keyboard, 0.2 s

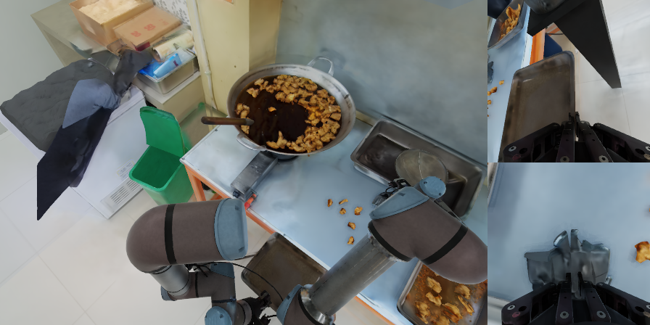R 667 1148 483, 6 99 15, -94 1 34, 14. L 88 1154 111, 54 81 23, -54 54 -64, 4. Camera 1189, 0 84 54, 100 0 0

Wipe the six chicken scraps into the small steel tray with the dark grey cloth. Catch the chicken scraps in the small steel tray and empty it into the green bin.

R> a15 w16 e1 x14 L> d10 f29 s4 x4
